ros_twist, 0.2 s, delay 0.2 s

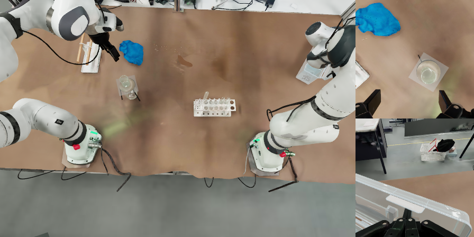R 440 -914 172, -13 -81 -57, -99 15 1, 0. L 324 314 331, 3 -4 -100, -66 -75 1, 88. Camera -227 -6 1080, 32 0 -95, 4 -100 2

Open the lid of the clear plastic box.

right_twist: {linear: {x: -0.037, y: -0.057, z: -0.053}, angular: {x: 0.00, y: 0.00, z: 0.00}}
right_gripper: {position: 0.000}
left_twist: {linear: {x: -0.062, y: -0.029, z: -0.027}, angular: {x: 0.00, y: 0.02, z: -0.15}}
left_gripper: {position: 0.088}
